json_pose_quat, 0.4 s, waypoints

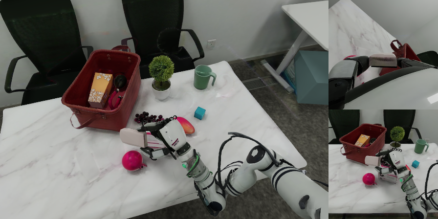R 448 128 190, 62 73 -29, 66 -29 69, 51, tips 4 51 160, 2 128 168, -5 87 92, -23 87 84, -42 90 82. Camera 158 229 764, 49 -33 -81, -57 -82 -1
{"arm": {"position": [0.448, 0.128, 0.190], "rotation": [0.018, -0.536, -0.598, -0.597], "gripper": 0.051, "thumb": [0.004, 0.051, 0.160], "index": [0.002, 0.128, 0.168], "middle": [-0.005, 0.087, 0.092], "ring": [-0.023, 0.087, 0.084], "little": [-0.042, 0.090, 0.082]}}

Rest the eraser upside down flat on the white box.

{"arm": {"position": [0.431, 0.063, 0.184], "rotation": [0.184, -0.573, -0.449, -0.661], "gripper": 0.005}}
